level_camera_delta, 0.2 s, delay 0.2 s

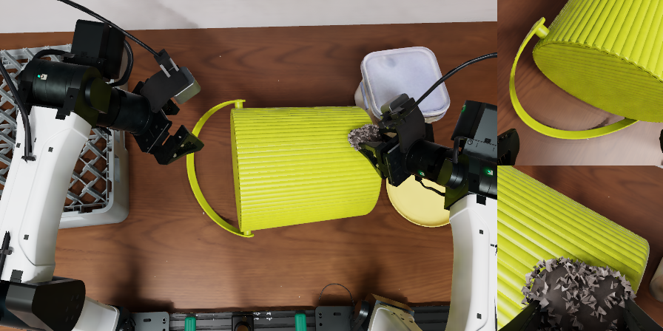R 221 637 260, -51 66 55, 78 10 61, 44. L -110 596 268, 60 79 13, 51 -25 -82, 91. Camera 885, 0 95 32, 100 0 0

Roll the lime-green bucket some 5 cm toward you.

R482507501498496496493 L500500500
